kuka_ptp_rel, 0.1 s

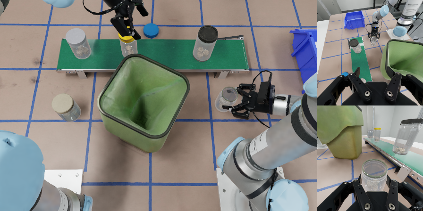R joints 40 -81 145 -108 -39 -144, 382 -300 58, 32 84 -45, 94 -35 0, 71. L joints -99 -97 -86 -88 58 95, 493 19 341, -13 -51 -85, -97 25 0, 88. Camera 0 -5 926, 38 -3 -93, -2 -100 3

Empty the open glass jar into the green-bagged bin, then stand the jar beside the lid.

R: GRIP(31.0)
L: PTP_REL {A1 -0.01, A2 0.12, A3 -0.44, A4 0.06, A5 -0.12, A6 0.53}
